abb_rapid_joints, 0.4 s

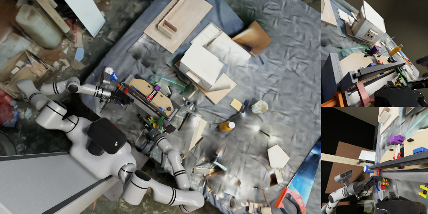R joints 16 70 -141 -114 -49 -21 168, 230 -7 130, 18 90 -40, 12 -42 -90, 0. L joints 7 -75 119 122 -91 -29 -354, 271 79 123, 43 -77 -48, -45 -64 62, 0. Camera 179 -200 1321, 14 11 -98, 63 -78 0
T_ROB_R: MoveAbsJ [15.5,69.7,-140.8,-113.8,-49.2,-21.3,168.3], vmax, fine, tool0;
T_ROB_R: g_MoveTo 0.0;
T_ROB_L: MoveAbsJ [6.7,-74.6,119.3,122.4,-91.3,-28.9,-353.9], vmax, fine, tool0;
T_ROB_L: g_MoveTo 0.0;

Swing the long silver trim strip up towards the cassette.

T_ROB_R: MoveAbsJ [6.3,81.9,-143.4,-110.2,-52.2,-22.5,157.9], vmax, fine, tool0;
